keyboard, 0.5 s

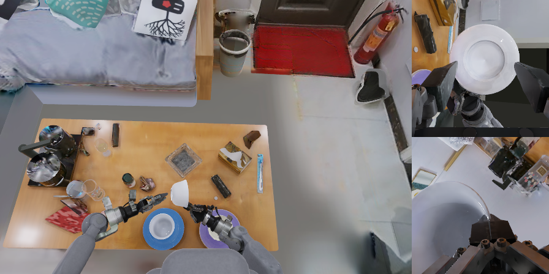R -82 1293 335, -85 -5 52, -38 74 -56, 5. L -147 1228 339, 87 20 46, 22 -98 3, 61. Camera 1510, 2 89 46, 100 -2 0

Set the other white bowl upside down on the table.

R> x5 L> d9 f3 w9
